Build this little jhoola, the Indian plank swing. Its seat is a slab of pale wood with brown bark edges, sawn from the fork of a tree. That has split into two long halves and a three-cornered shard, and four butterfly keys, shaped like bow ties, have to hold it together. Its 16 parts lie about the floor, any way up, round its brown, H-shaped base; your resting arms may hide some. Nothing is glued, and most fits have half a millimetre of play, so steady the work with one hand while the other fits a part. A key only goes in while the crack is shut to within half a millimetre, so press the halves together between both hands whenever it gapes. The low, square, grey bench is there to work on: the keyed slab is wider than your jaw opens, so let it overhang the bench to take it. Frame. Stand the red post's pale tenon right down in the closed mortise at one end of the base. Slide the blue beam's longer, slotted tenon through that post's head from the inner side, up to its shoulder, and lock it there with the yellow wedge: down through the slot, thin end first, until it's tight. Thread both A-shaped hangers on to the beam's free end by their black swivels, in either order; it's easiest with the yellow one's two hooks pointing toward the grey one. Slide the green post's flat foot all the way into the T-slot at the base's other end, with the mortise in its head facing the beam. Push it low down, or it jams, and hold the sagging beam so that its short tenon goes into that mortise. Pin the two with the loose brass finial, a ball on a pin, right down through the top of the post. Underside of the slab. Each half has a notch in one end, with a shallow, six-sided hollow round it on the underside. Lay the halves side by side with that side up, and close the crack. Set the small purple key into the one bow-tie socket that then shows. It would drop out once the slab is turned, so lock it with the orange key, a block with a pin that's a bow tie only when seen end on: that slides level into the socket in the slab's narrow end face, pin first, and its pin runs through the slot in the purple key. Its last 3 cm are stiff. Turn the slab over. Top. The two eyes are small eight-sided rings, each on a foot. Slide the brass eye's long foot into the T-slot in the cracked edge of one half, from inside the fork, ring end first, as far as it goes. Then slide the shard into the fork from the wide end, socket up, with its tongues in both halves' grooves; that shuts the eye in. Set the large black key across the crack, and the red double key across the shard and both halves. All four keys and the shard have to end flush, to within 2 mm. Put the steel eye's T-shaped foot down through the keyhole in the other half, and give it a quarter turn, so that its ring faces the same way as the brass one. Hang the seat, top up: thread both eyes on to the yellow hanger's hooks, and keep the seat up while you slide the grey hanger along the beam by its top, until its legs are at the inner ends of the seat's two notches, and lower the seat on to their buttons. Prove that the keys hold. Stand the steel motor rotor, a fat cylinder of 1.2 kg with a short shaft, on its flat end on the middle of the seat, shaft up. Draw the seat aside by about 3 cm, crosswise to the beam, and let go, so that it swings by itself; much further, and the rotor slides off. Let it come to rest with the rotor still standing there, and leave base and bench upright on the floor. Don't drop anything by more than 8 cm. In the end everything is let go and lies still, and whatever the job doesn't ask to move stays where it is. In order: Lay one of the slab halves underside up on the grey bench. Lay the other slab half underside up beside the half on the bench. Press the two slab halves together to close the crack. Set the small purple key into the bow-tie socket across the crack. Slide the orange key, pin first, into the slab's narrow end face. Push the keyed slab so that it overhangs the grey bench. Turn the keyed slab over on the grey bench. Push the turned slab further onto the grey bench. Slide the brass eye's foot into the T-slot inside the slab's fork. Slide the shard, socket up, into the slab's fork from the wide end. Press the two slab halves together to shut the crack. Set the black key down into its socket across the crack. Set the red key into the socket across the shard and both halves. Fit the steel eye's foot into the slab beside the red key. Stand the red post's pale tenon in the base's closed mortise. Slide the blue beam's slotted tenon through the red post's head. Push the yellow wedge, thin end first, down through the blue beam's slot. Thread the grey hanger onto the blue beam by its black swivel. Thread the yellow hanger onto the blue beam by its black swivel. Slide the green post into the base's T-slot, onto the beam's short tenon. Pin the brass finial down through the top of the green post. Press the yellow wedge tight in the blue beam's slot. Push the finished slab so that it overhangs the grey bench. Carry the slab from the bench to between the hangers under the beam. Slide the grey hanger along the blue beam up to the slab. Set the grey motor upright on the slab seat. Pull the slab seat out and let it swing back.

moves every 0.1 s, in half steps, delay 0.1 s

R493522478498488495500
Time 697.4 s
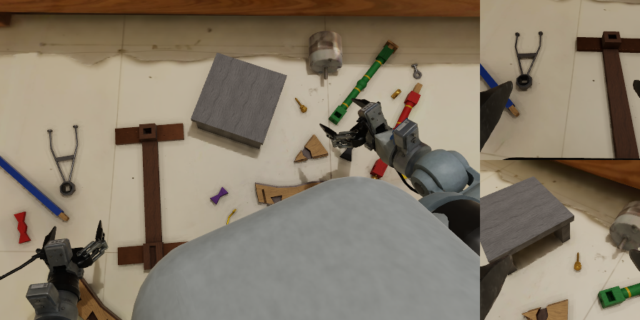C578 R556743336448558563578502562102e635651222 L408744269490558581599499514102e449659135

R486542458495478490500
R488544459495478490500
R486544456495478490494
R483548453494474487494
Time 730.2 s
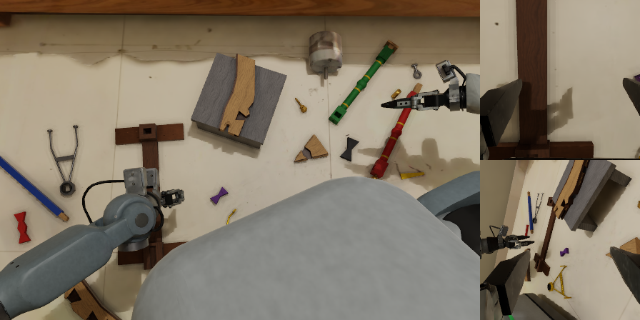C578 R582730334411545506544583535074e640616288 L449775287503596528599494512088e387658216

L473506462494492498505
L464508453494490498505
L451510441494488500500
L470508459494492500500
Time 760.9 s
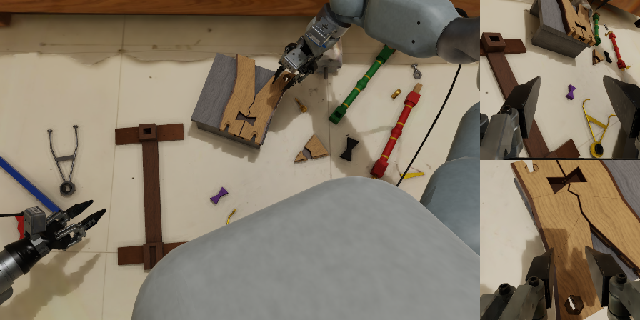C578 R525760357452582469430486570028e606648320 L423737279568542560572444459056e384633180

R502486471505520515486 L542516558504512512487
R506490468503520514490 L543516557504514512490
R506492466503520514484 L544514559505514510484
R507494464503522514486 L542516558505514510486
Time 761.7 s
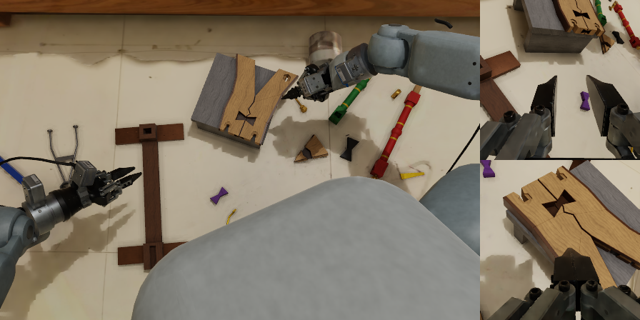C578 R527756347430571494460468586000e626641305 L442746300571552548570457443023e386652192

R510516461502520511500 L536518558504512512488
R509518465503522514500e519506471 L537522556502512511489
R511522464501520513500 L539520555502514511493
R509528469502520511500 L539522555504514512493
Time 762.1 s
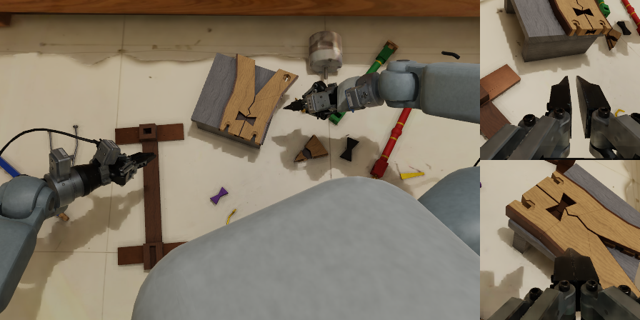C578 R528759342424564508477462590000e630641300 L450750311571556542567464435007e389661202

R508532478504520512500 L539520555504514512495
R506536472503520514500 L539522555502512511500
R503542474502520511500 L537522554502512511500e529536560
R499546478502520511500 L537524554502514511500e532534563
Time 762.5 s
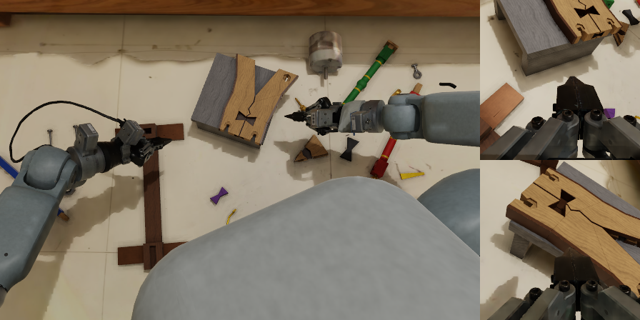C578 R529764338420556522495458591000e630646297 L459755321570561536563471428000e393667215

R494546483504520512500 L539520557502512511500
R485542490502512507500 L536520558504512512500
R475534499 L537524554504514512500
R469522514 L538526553502514511500
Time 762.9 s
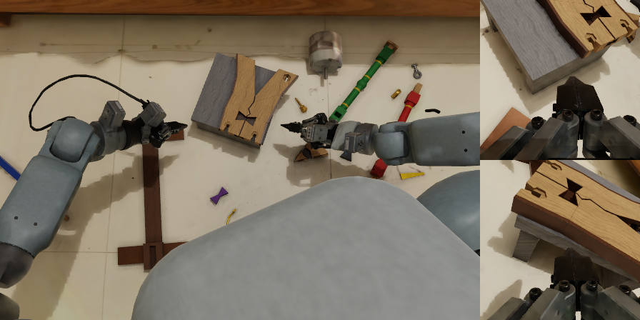C578 R526772336419550531508457590000e627654295 L468760332568566531557478421000e400673228

R482512515 L537524556502512511500
R495502509e499510491 L535524556501512513500
R502500505e503504491 L534524553501512513500
L532526546502510511500
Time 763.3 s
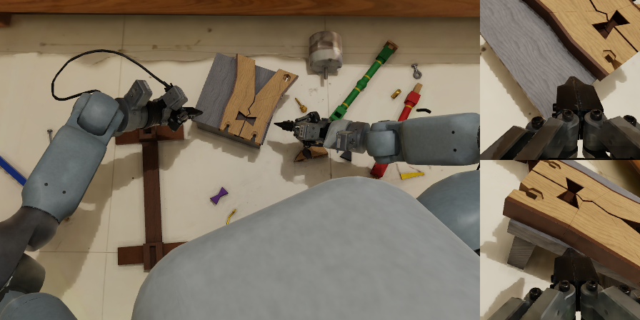C578 R523774338419549532508456590000e625658295 L477764342565571525551483415000e407675242

L525528535502508507500
L518526526500506506500
L511522521500502506500
L509516516
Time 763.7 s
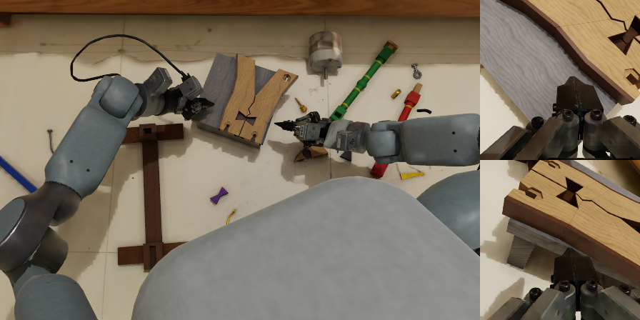C578 R523774338419550532508456590000e625658295 L484769349563574522547487413000e415675252

L507516509
L504516506
L505514504
L506514502
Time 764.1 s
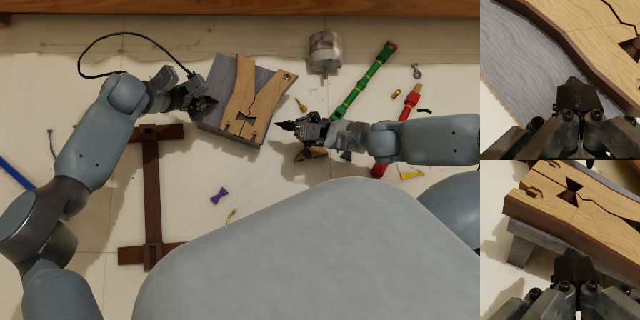C578 R523774338419550532508456590000e625658295 L486771351563575523547487412000e419676255

L506516502
L506514502
L502510501
L497506501
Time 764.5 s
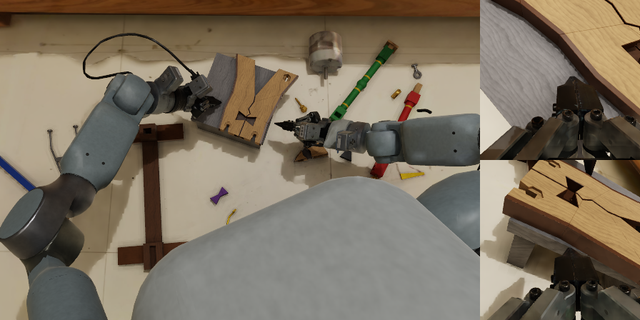C578 R523774338419550532508456590000e625658295 L488774351563575523547487413000e421677256

L496504500
L496502500
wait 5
R491500501 L506500496
R484502503 L512502492
